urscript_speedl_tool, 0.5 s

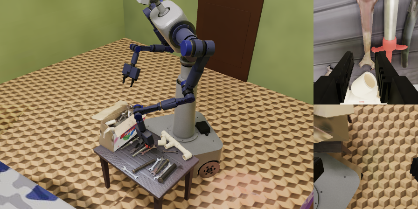R -233 1118 1925, -30 89 -34, -74 0 67, 82. L -62 1342 1467, 20 97 15, -61 0 80, 20. Base. Head 0 75. Camera 1408, 0 56 83, 100 0 0

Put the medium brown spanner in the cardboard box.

speedl(in_tool([0.000, 0.000, 0.000, 0.00, 0.00, 0.00]), a=5) # right
rq_move(0) # right
speedl(in_tool([0.017, 0.004, 0.068, 0.00, 0.00, 0.02]), a=5) # left
rq_move(191) # left
set_base([0.000, 0.000, 0.000])
set_head([0.00, 0.00])
